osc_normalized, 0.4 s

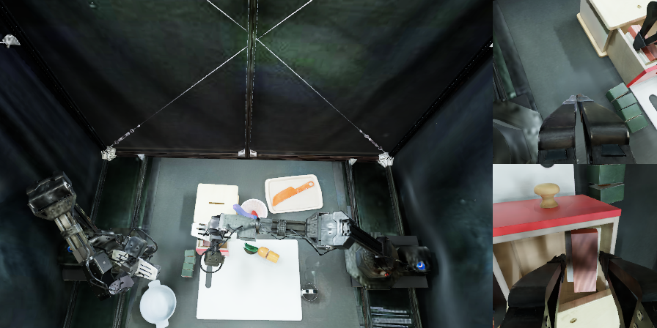R 60 136 92, 1 32 -95, 4 95 32, 35. L 4 306 161, 70 -29 -66, -39 -92 0, 0. Camera -208 9 1232, 44 -1 -90, 2 -100 1

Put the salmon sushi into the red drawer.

[0.002, 0.004, -0.113, 0.000, 0.000, 0.000, 1.00, 0.000, 0.000, 0.000, 0.000, 0.000, 0.000, 1.00]
